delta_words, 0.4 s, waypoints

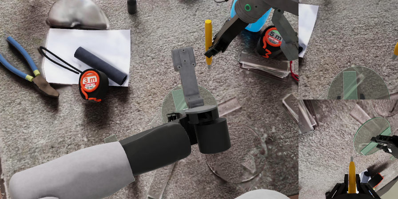R 141 936 416, -42 89 -18, -42 -36 -83, 15. L 82 1030 294, -9 92 37, 98 0 22, 42. Camera 1050, 0 95 30, 100 0 0

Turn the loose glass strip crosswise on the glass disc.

R left 1 up 1 tipaway 0 close 15 L down 1 tipaway 0 close 27
